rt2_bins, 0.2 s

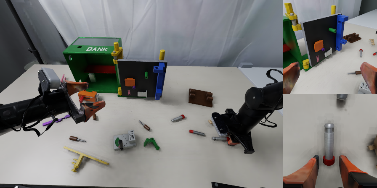R 217 -350 16, -1 -7 -100, 100 -9 0, 34. L 277 145 195, 63 -73 -26, -76 -65 -2, 99. Camera -14 -12 481, 72 0 -70, 0 -100 0

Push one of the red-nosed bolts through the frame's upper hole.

0 128 128 128 128 128 128 169 128 128 128 128 128 128 0
